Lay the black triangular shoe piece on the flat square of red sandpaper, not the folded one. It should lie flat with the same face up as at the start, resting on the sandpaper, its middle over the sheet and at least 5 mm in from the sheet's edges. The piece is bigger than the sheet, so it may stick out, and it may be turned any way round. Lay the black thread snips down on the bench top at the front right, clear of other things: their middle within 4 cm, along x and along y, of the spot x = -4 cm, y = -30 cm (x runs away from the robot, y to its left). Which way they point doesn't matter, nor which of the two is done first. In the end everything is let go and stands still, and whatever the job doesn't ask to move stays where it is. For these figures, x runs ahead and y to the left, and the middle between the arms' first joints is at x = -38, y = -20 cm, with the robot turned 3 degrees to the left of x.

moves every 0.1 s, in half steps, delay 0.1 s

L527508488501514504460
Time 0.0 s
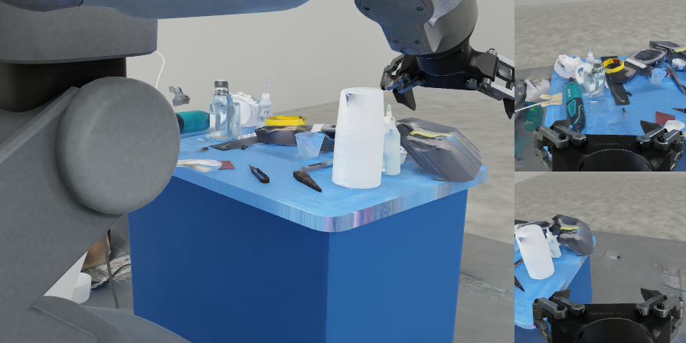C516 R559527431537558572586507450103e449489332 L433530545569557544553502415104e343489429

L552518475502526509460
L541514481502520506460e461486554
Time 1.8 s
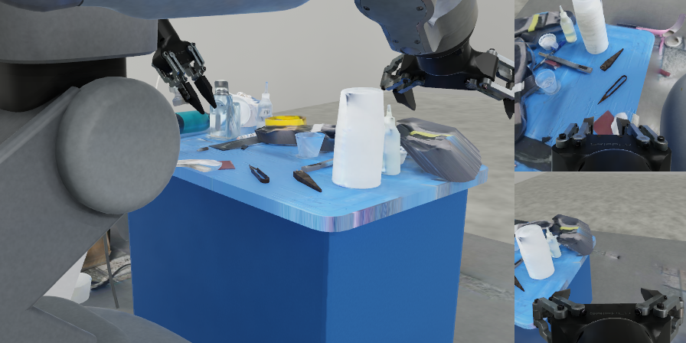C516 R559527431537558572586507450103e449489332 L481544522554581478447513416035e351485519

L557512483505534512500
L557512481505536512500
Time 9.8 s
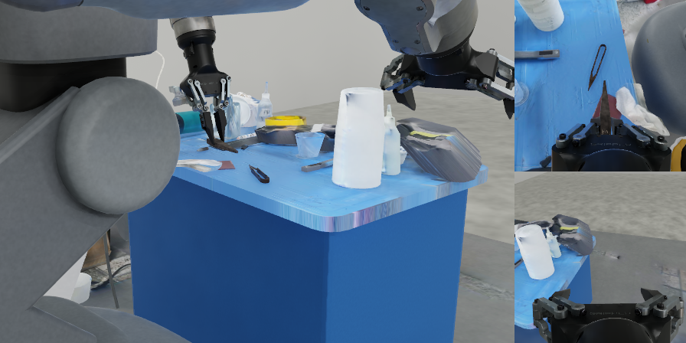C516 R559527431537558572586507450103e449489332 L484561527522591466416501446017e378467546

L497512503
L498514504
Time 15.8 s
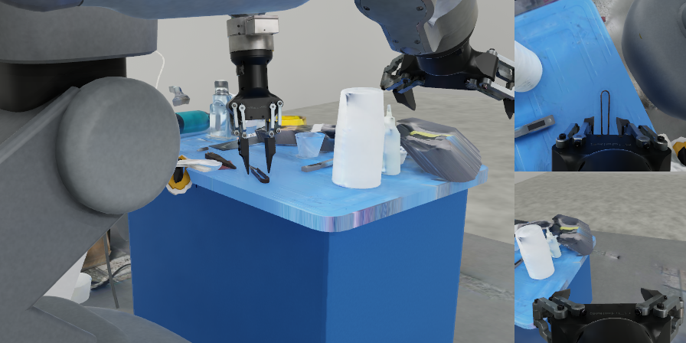C516 R559527431537558572586507450103e449489332 L502568505507597477404500473034e412472548

L500502500500502500465
L500500500501500502477
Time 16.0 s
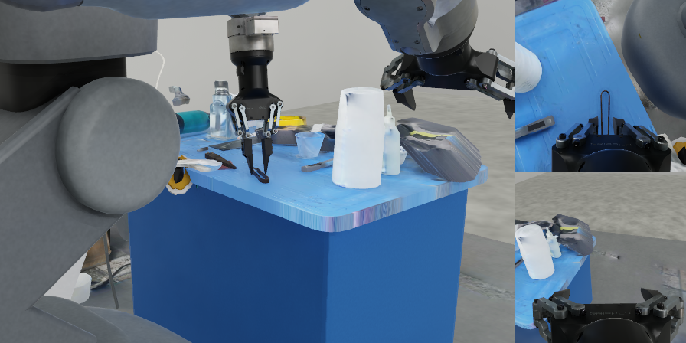C516 R559527431537558572586507450103e449489332 L502568505507597477403500474018e412472548

L500500500501500502487
L500500500500500500487
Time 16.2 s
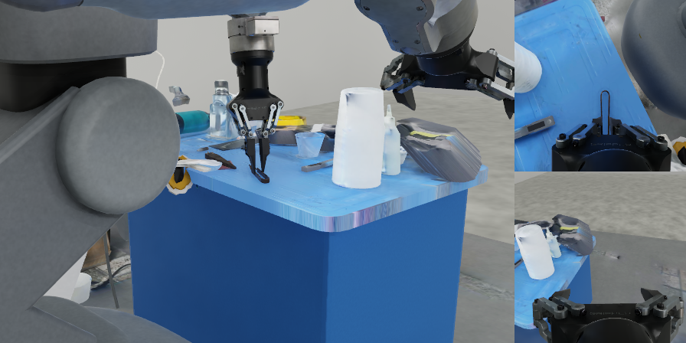C516 R559527431537558572586507450103e449489332 L502568504506597477403500474013e412472548

L498500501500500500487
hold
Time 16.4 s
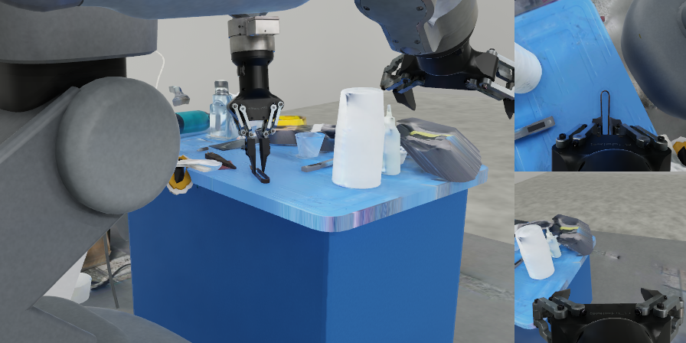C516 R559527431537558572586507450103e449489332 L502568504506597477403500474013e412472548

L498484501
L498470501
L501444502
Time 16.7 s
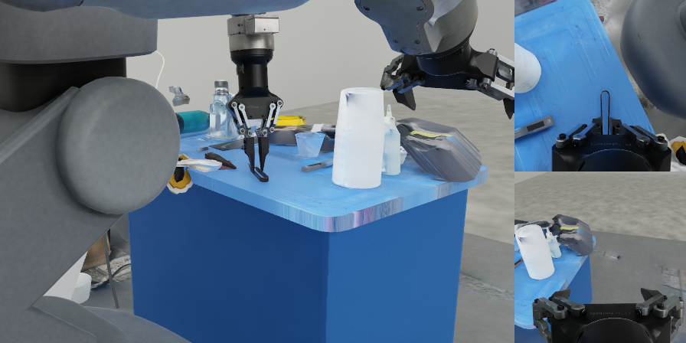C516 R559527431537558572586507450103e449489332 L502567504506597477403500474013e412471548

L503428500
L507452502
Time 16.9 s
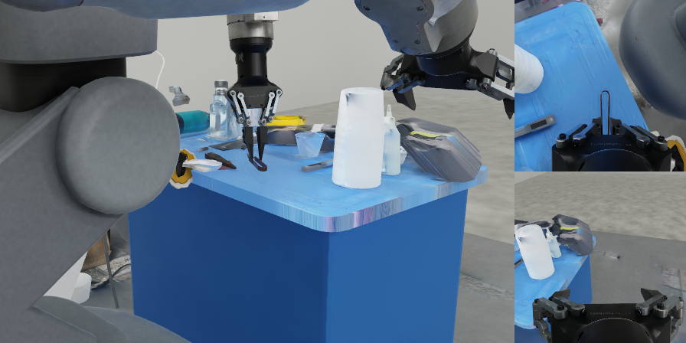C516 R559527431537558572586507450103e449489332 L501561504505597477403499474013e412469549

L506482500e501484504
Le501490504
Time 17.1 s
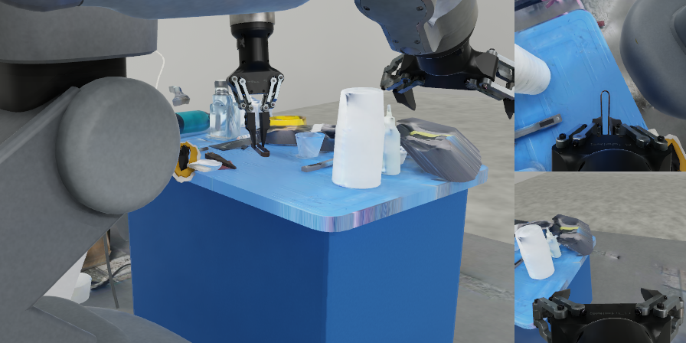C516 R559527431537558572586507450103e449489332 L502557505506597477403500474013e411467550

hold
hold
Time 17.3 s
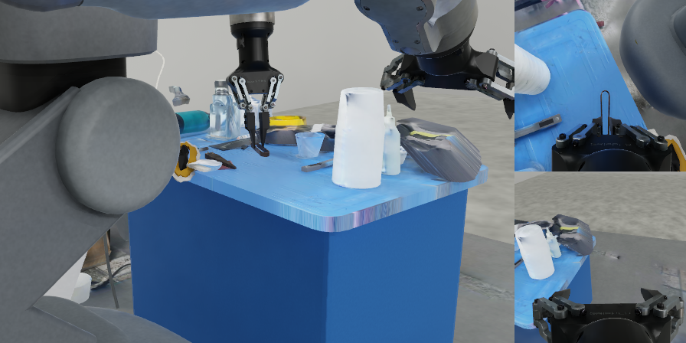C516 R559527431537558572586507450103e449489332 L502557505506597477403500474013e412466550

hold
L514492473500504500490
L527486448500508500490
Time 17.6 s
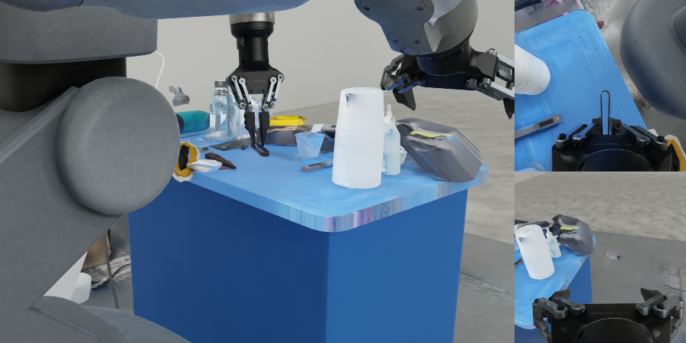C516 R559527431537558572586507450103e449489332 L502557504506597477403500474013e413466550

L523488457500508500490
L516502457500510500490
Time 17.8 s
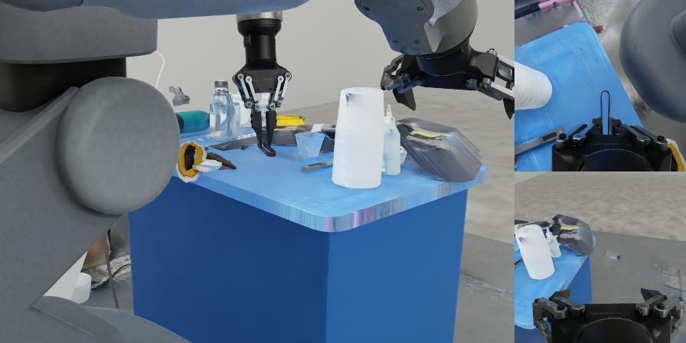C516 R559527431537558572586507450103e449489332 L505556498505597477403500477013e417466549

L519514445500512500490e550496491
L520516431500514500490e558496488
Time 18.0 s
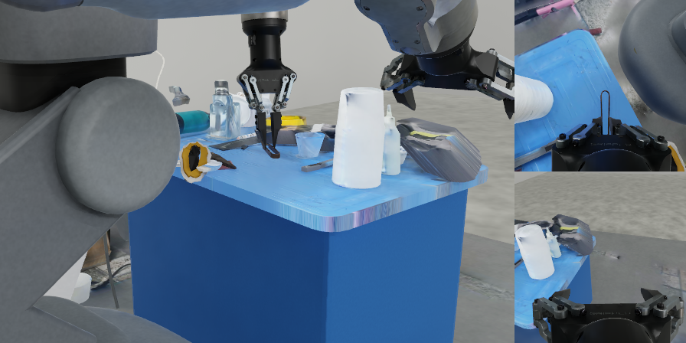C516 R559527431537558572586507450103e449489332 L507556494505597477402500481013e421467548

L521514441503514500490
L524514438500514500490
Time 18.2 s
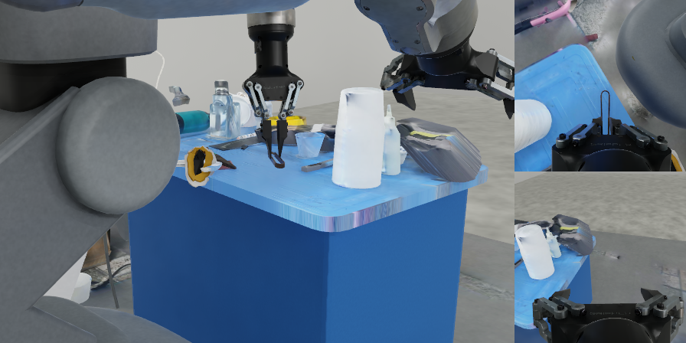C516 R559527431537558572586507450103e449489332 L509558486504597477401500486013e427466547

L524516438500512500490
L538510452500512500490
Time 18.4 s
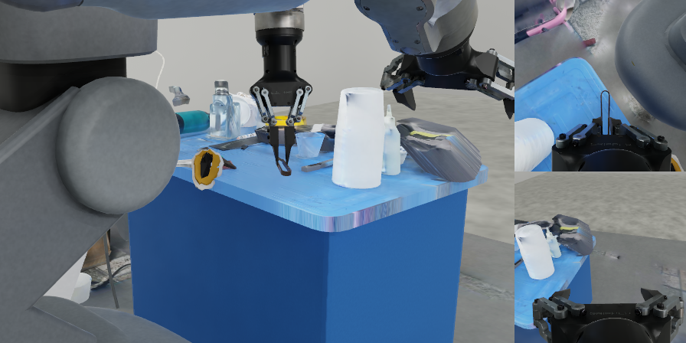C516 R559527431537558572586507450103e449489332 L512559480503597477400500490013e433468544

L548504467500512500490
L544500484500506500490e550484481
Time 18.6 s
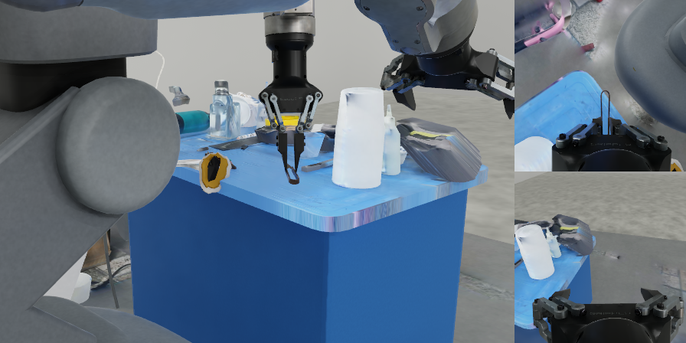C516 R559527431537558572586507450103e449489332 L515560475501597476400500495013e439468542

L533510493500504500490e537488485
L527520501
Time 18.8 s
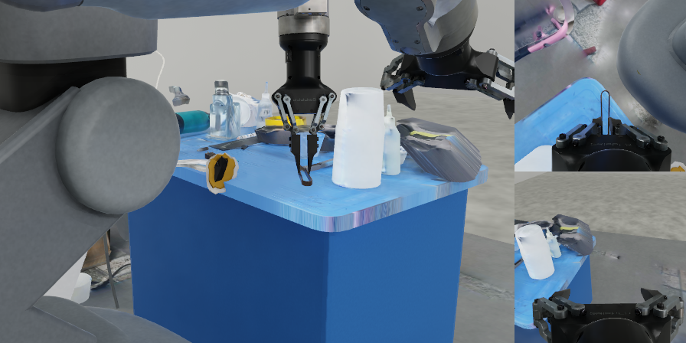C516 R559527431537558572586507450103e449489332 L519560473501597476400500498013e443467540

L521522500501504502490
L512522498
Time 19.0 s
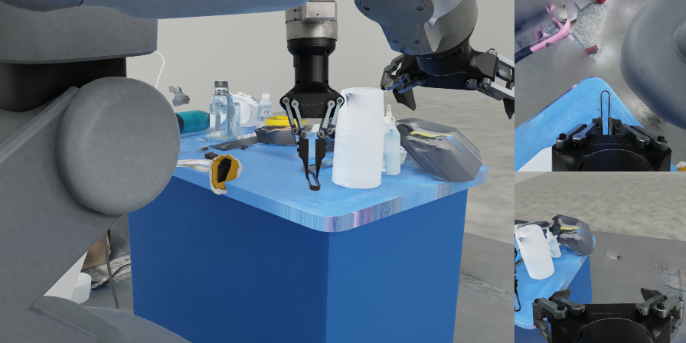C516 R559527431537558572586507450103e449489332 L522562473501597476400500499013e446467538

L507520499
L503518497
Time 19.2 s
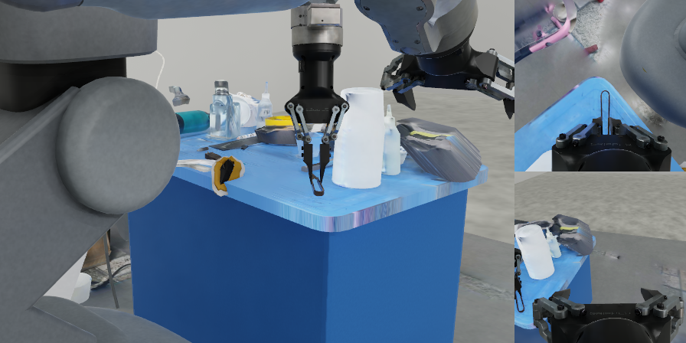C516 R559527431537558572586507450103e449489332 L523564472500597476400500500013e447468537

L503514497
L502508499
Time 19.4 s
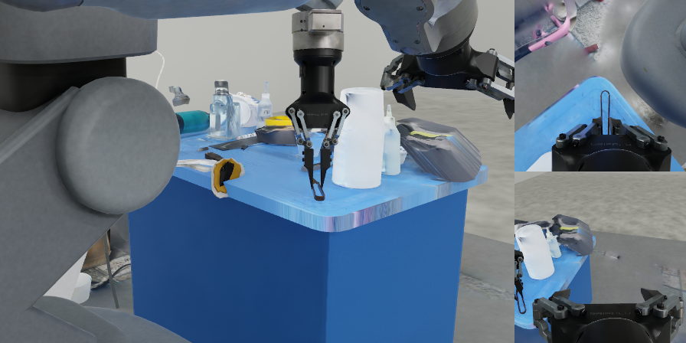C516 R559527431537558572586507450103e449489332 L523565472500597476400500500013e448469537

L502508499
L500510497
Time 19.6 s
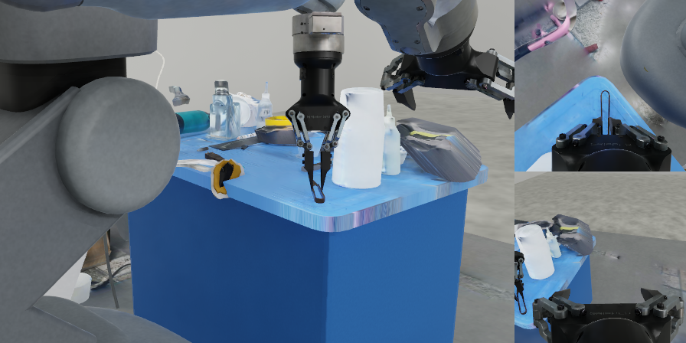C516 R559527431537558572586507450103e449489332 L524566472500597476400500500013e448469536

L500514497
L500510497
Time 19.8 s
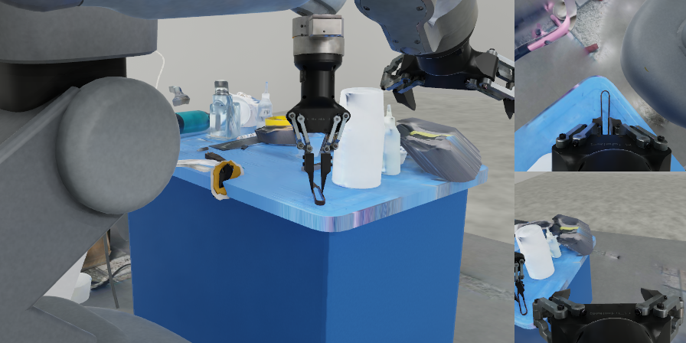C516 R559527431537558572586507450103e449489332 L524567472500597476400500500013e448470536

L500504497
L502502499
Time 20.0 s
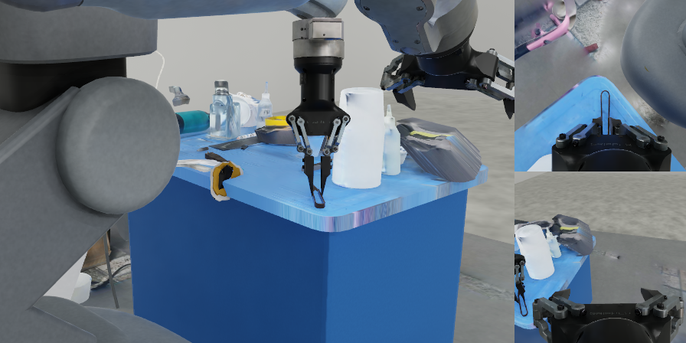C516 R559527431537558572586507450103e449489332 L524568472500597476400500500013e448470536

hold
hold
L500500500500500500523
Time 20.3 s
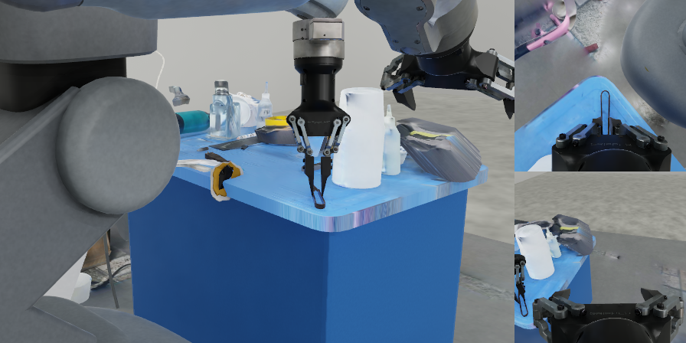C516 R559527431537558572586507450103e449489332 L524568472500597476400500500013e448470536

L500498500500500500523
L500498500500500500518
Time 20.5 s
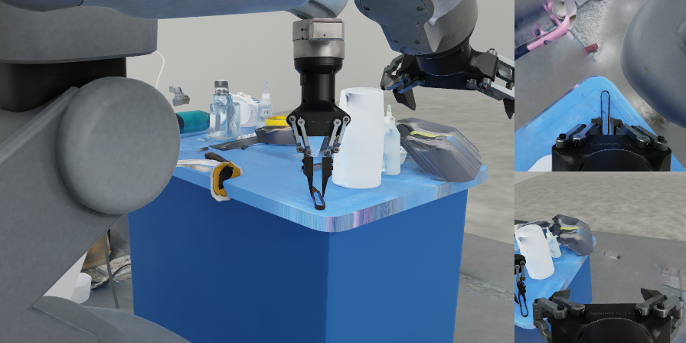C516 R559527431537558572586507450103e449489332 L524568472500597476400500500022e448470536

L500496500500500500505
L500482503
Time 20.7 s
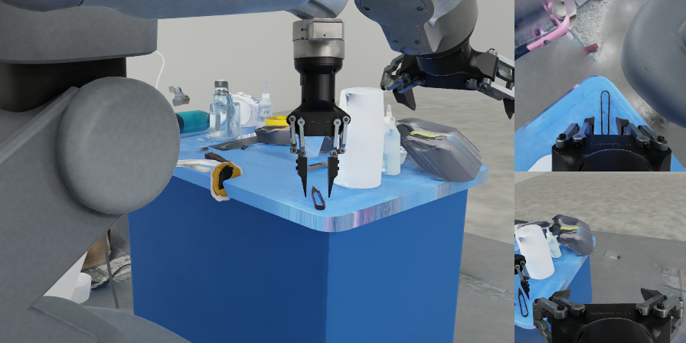C516 R559527431537558572586507450103e449489332 L524568472500597476400500500033e448470536

L501466507
L502438514
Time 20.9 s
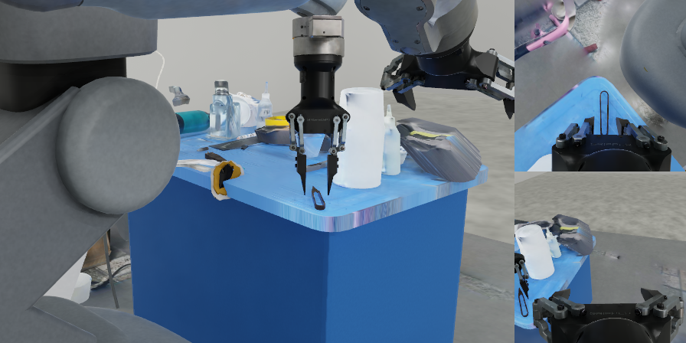C516 R559527431537558572586507450103e449489332 L523566472500597476400500500033e448469536

L501418517
L505408512
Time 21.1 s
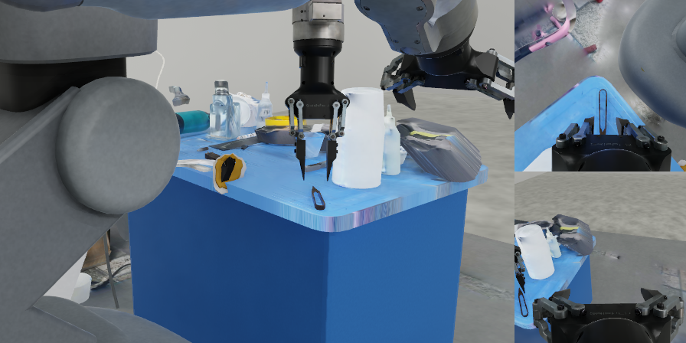C516 R559527431537558572586507450103e449489332 L523559474499597476400499500033e447466538

L505410503
L503446500e503456510
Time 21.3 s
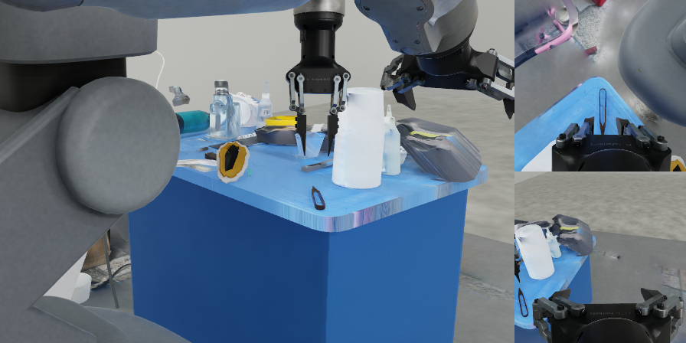C516 R559527431537558572586507450103e449489332 L523550474499597476400499500033e447461540

L503480500e502474506
L497500505
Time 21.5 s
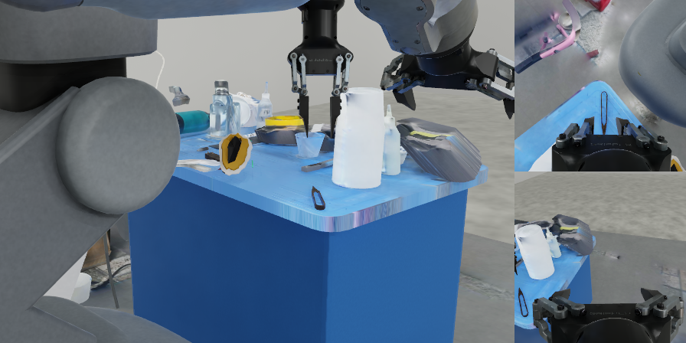C516 R559527431537558572586507450103e449489332 L524546474500597476400500500033e447457541

hold
hold
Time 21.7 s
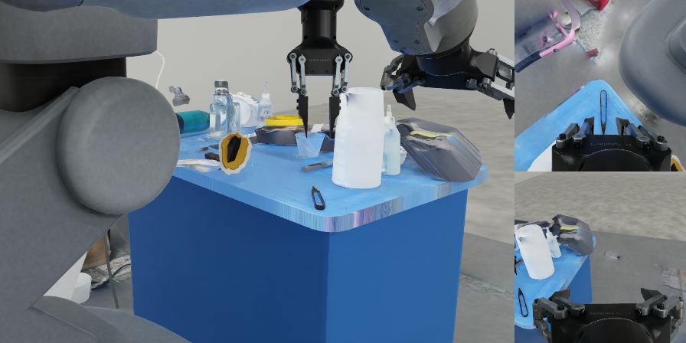C516 R559527431537558572586507450103e449489332 L524546474500597476400500500033e447457541

hold
hold
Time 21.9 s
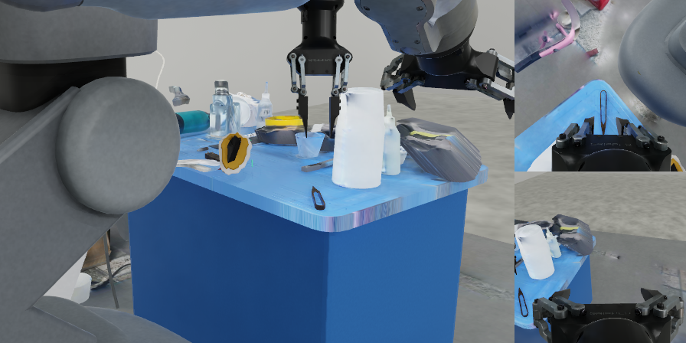C516 R559527431537558572586507450103e449489332 L524546474500597476400500500033e447457541

hold
hold
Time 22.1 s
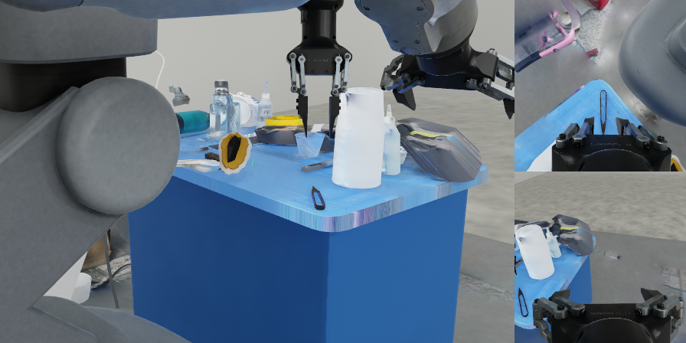C516 R559527431537558572586507450103e449489332 L524546474500597476400500500033e447457541

hold
hold
